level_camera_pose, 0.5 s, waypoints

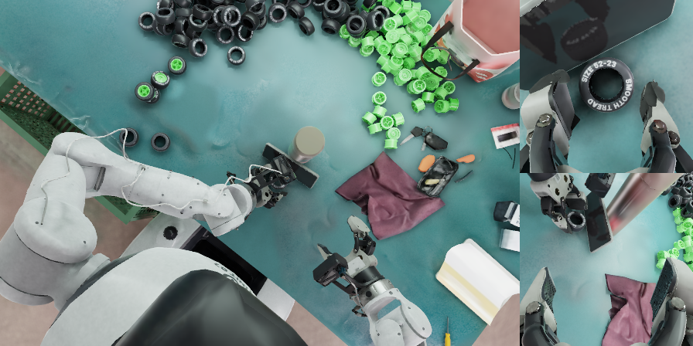R 170 1012 -75, -46 45 77, 64 -44 63, 99. L 43 1193 42, 54 79 29, 47 -1 -88, 63. Camera 1212, 0 100 5, 100 0 0
R543753231454545577564456563099 L511798260554579529547499412063

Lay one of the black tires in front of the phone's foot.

R543753231455546577564457563099 L504781257555579528546500411064
